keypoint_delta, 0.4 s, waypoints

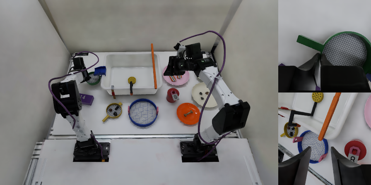R 162 704 560, -56 66 50, 83 41 39, 39. L -374 888 654, -26 76 60, 91 -2 42, 3. Camera 959, 0 85 52, 100 0 0

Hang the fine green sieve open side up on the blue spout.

R500500500 L501505499498501497506500501
